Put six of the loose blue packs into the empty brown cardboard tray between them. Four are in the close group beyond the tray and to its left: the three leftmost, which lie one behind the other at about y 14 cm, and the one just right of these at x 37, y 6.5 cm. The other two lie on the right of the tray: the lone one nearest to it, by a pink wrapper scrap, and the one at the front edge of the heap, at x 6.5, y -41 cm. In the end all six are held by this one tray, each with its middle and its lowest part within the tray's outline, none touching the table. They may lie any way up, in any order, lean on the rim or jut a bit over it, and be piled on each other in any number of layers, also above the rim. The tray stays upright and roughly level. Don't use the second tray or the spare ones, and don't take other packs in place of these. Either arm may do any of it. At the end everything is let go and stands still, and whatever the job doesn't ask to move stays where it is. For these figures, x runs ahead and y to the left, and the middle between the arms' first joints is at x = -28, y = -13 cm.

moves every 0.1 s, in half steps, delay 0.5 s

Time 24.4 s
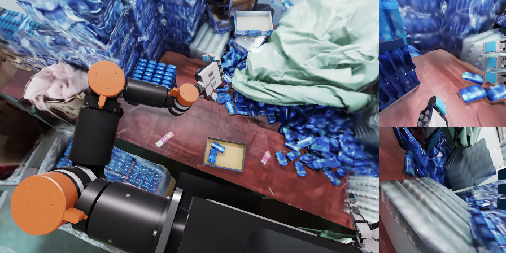C571 R665700254523561576409540495141e674694170 L509717390435560546543478588103e437636335

hold
hold
L506510506497502499500
L512520513497506499500
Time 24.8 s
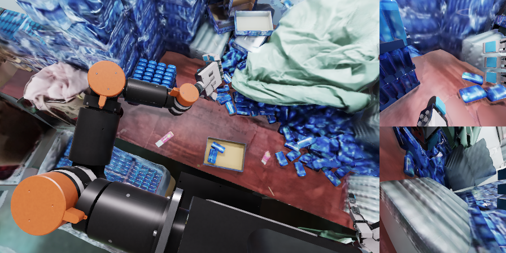C571 R665700254523561576409540495141e674694170 L510717390435560546543478588103e437636335

L509526510
L504530507500504500500e523504495
L503528503e525498494
L501518502
L500518500
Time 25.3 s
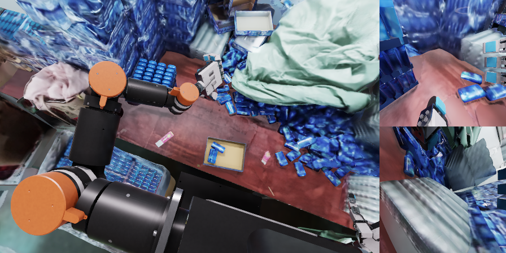C571 R665700254523561576409540495141e674694170 L511719391436561547544479587104e438637335

L500514500
L499510498
L499510498
L499508498e511496496
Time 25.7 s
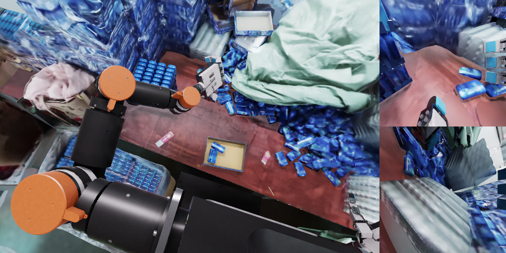C571 R665700254523561576409540495141e674694170 L512724392437561549546479586104e441638334

L499508498e514494498
L486506494500504500496
L472506490499510498500
L500500500500500500500
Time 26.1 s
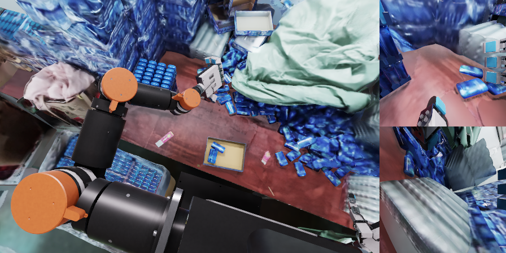C571 R665700254523561576409540495141e674694170 L512726393437560549546478586104e441640334

L500500500500500500500
L512510492
L510502499
Le504500499
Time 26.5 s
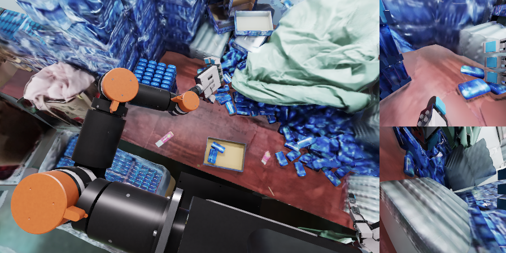C571 R665700254523561576409540495141e674694170 L509726392439560552549477584102e441640334

hold
hold
hold
L501488502500498500471
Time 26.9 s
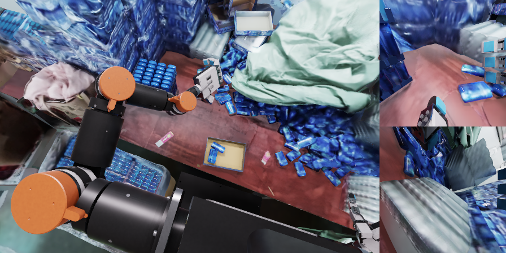C571 R665700254523561576409540495141e674694170 L510726392439561552549478584100e439640335

L501474502499498498471
L506458506493484492500
L511450513487470485496
L517452514485458478489
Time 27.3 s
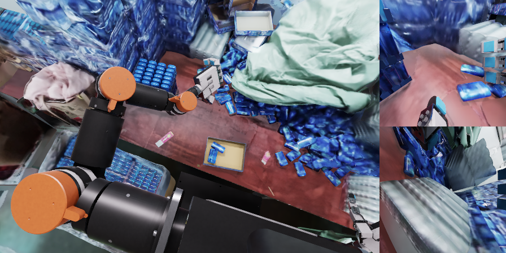C571 R665700254523561576409540495141e674694170 L510726392440561552549478584100e439638335

L515460514485448471493e548476487
L513478507489448466496e546498486
L509488503494448466494
L506508494498452461492
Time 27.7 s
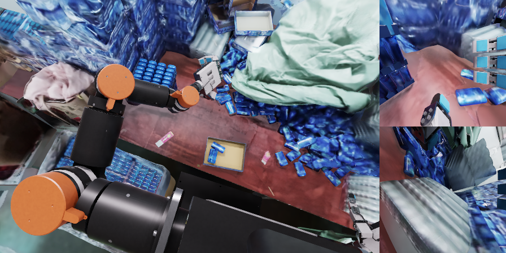C571 R665700254523561576409540495141e674694170 L511719393437567540537480591068e442634334

L505518490503454457495
L504528486505458456495e532548482
L506532486508460453500e533550479
L503530489508468460500
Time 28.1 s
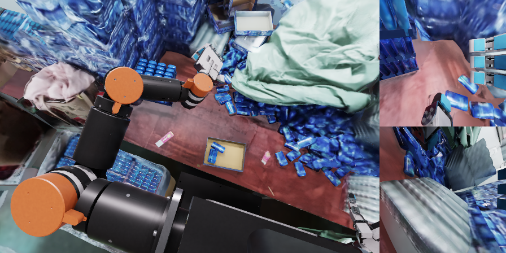C571 R665700254523561576409540495141e674694170 L513713396446584509493485599049e451633332

L504530486506476465500
L503522489505484477500
L501514491502490487500
L501506496500496494500e509500495
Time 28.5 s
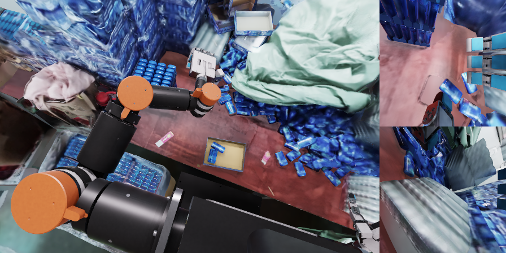C571 R665700254523561576409540495141e674694170 L514717394478598501456489589043e456643329

Le508492498
hold
hold
hold
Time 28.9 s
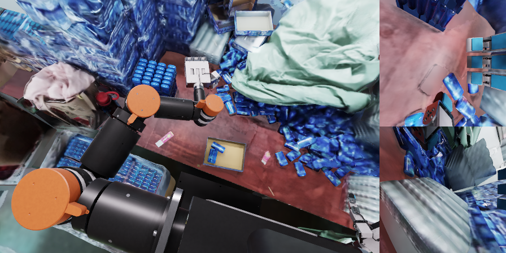C571 R665700254523561576409540495141e674694170 L515722392498600503443496582043e459651326

L497510509
L495520518
L494526514
L495530510
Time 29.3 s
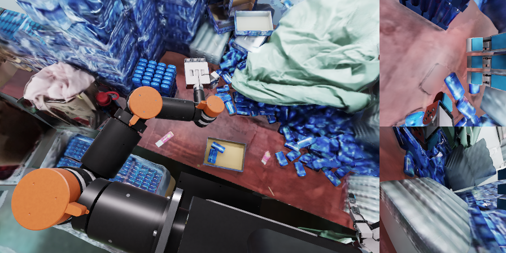C571 R665700254523561576409540495141e674694170 L515722391498600503443497582043e460651325

L497528505
L499522498
L499518498
L500514500
L500510500
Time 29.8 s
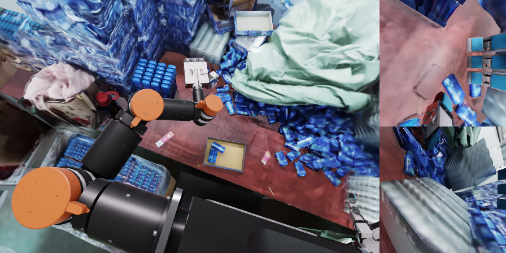C571 R665700254523561576409540495141e674694170 L514727395498600503443497582043e460654324

L500508500
L500506500
L499506498
L498506501500498500494
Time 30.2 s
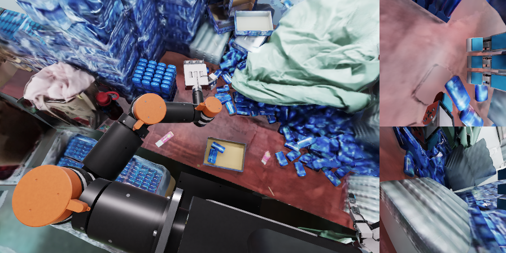C571 R665700254523561576409540495141e674694170 L514731395498600503443497582043e460658323

L497506503500498500494
L497504503500500500496
L497504503
L499502503500500500488
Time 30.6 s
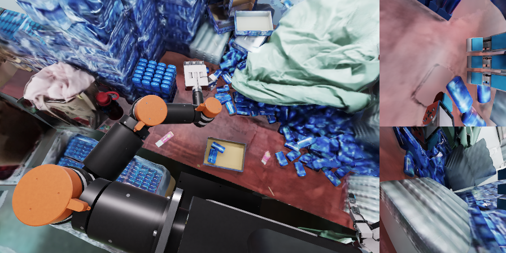C571 R665700254523561576409540495141e674694170 L514732395498600503443497582043e461659322

L500502500500500500490
L500500500
L500496500
L500482500
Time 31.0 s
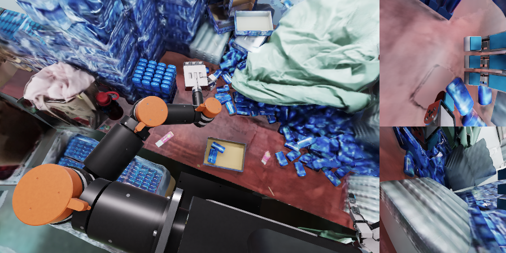C571 R665700254523561576409540495141e674694170 L513733395498600503442497582028e461660321

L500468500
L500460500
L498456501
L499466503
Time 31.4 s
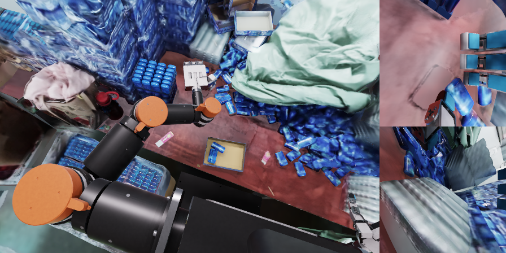C571 R665700254523561576409540495141e674694170 L513733395498600503442497582019e460659322

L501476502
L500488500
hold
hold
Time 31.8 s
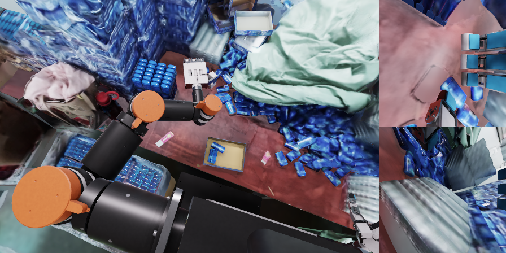C571 R665700254523561576409540495141e674694170 L513725395498600503442497582018e459654324

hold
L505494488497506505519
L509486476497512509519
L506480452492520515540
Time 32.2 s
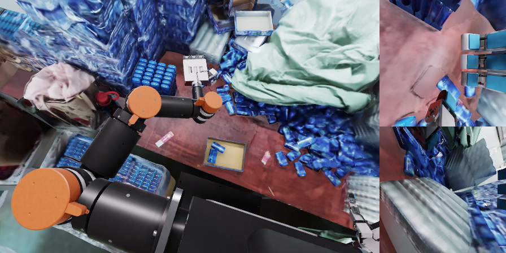C571 R665700254523561576409540495141e674694170 L513722395498600503442496582018e458651326

L503480430486528521540
L498490448490522514540
L496502468496514508536
L497504484499508504522e504482499
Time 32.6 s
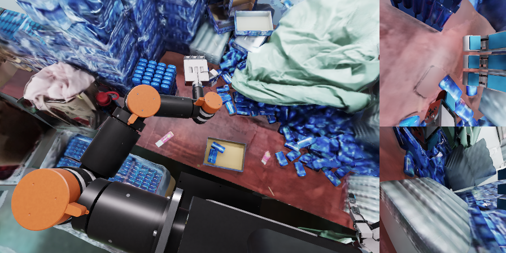C571 R665700254523561576409540495141e674694170 L514721393495600502446496584034e457647327

L499500496500502500508e508486498
hold
hold
hold
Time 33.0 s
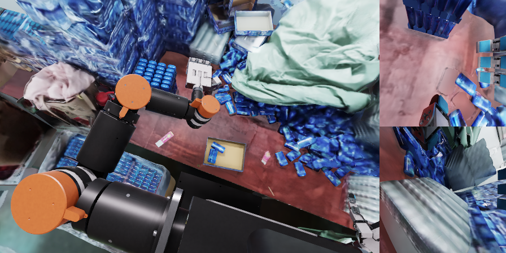C571 R665700254523561576409540495141e674694170 L514719381483598496461497592096e455639330

L500510508
L501520516
L500526513
L500530508498500501500
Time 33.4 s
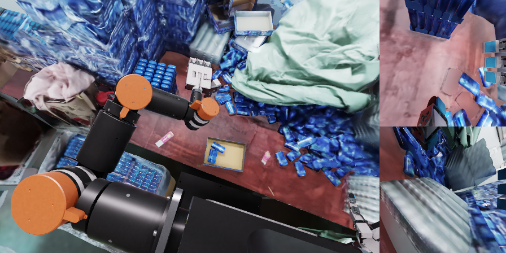C571 R665700254523561576409540495141e674694170 L514719381483598496462497592103e455638330

L499526503
L498522501
L500518500
L499514498
L499510498
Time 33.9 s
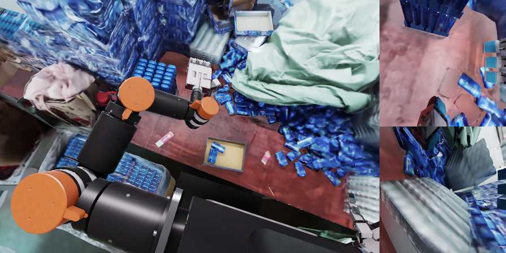C571 R665700254523561576409540495141e674694170 L514724383483598496462497592103e455641329

L500508500
L500506500
L500504500
L506504498500502500496
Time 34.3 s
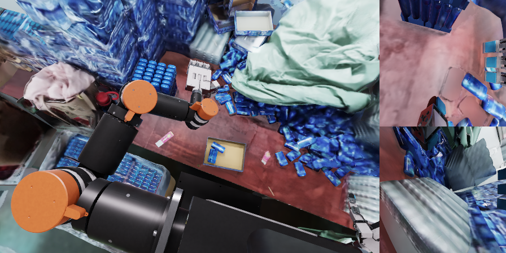C571 R665700254523561576409540495141e674694170 L514728383483598496462497592103e456644329

L511502494
L514502498503500501489
L514502506504500501492
L513504508504500501492
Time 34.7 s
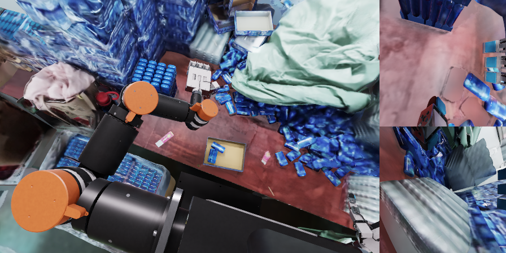C571 R665700254523561576409540495141e674694170 L514729384483598496462498592103e456645328

L511504509505500503491
L511504509503502503489e500522494
L512504511503502501492e499522496
L511506513500500500488
